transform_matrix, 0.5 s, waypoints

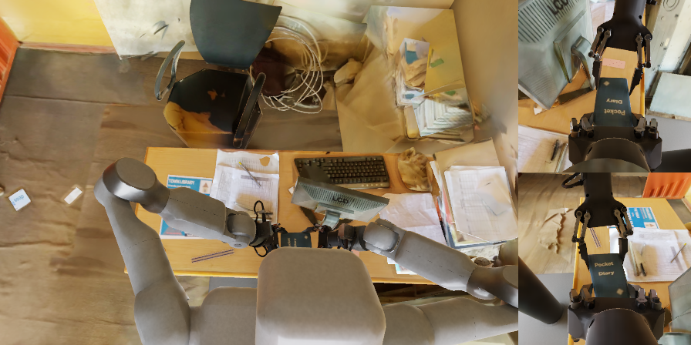R 292 -108 173, 7 65 -75, 100 -8 3, 67. L 287 -56 168, 8 -57 -82, -99 -15 1, 70. Camera 13 33 1465, 38 1 -93, 4 -100 0
right matrix: 0.040 0.997 0.072 0.292 0.754 -0.077 0.653 -0.108 0.656 0.028 -0.754 0.173; gripper: 0.067
left matrix: 0.124 -0.989 0.080 0.287 -0.808 -0.147 -0.570 -0.056 0.576 0.006 -0.818 0.168; gripper: 0.070

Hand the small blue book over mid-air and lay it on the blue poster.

right matrix: 0.034 0.996 0.078 0.293 0.748 -0.077 0.659 -0.108 0.662 0.036 -0.748 0.174; gripper: 0.089
left matrix: 0.124 -0.989 0.079 0.287 -0.808 -0.147 -0.570 -0.056 0.576 0.007 -0.818 0.168; gripper: 0.029
